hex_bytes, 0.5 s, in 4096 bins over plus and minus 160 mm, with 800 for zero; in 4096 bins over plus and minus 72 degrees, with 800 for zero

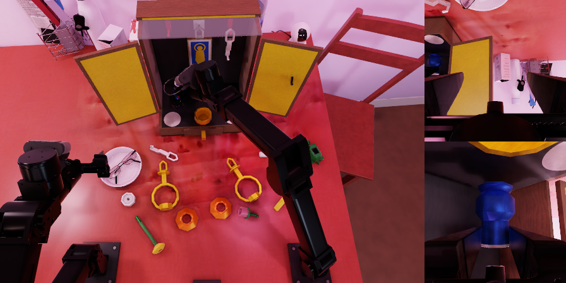R -90 722 540, -64 54 56, -66 -1 -75, 32. L -312 636 259, -1 64 77, -100 -1 -1, 86. Camera 861, 2 90 43, 100 -2 0

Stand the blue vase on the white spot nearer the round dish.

7FB7F98077FD808806FFF80080080080080080003E
